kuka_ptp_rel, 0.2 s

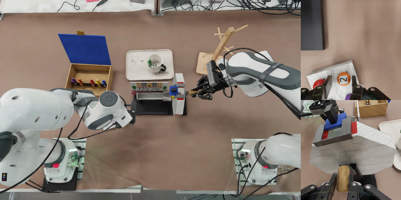R joints 0 -22 36 -157 79 129 -109, 282 -181 205, -12 67 -73, 98 -1 -17, 23. L joints -89 4 27 -160 -10 163 38, 184 207 40, 0 1 -100, -100 2 0, 38. Camera -43 27 1046, 32 1 -95, 0 -100 -1

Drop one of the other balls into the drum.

R: GRIP(0.3)
L: PTP_REL {A1 0.07, A2 -0.11, A3 0.05, A4 0.05, A5 0.25, A6 -0.13, A7 -0.10}
L: GRIP(38.3)
